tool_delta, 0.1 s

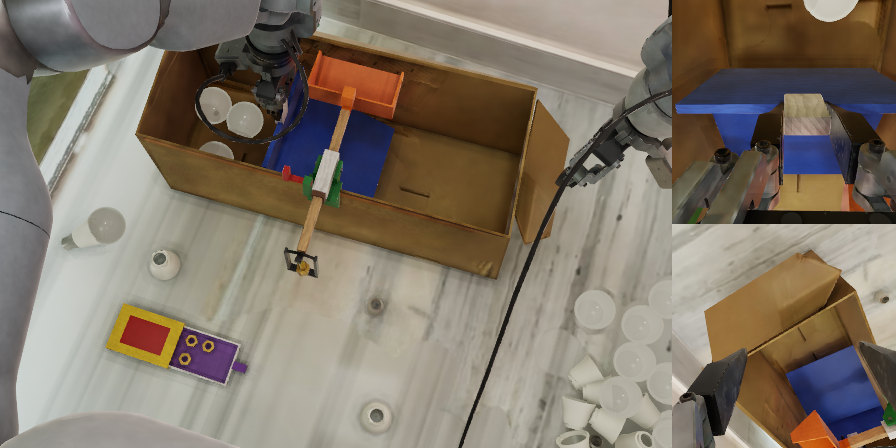R 291 881 357, -19 98 4, -66 -10 -75, 75. L -81 1034 501, -2 100 -7, 29 7 96, 26. Camera 1211, 0 95 30, 100 0 0

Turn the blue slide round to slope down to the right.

R500500500500500500501 L495504521499500500486
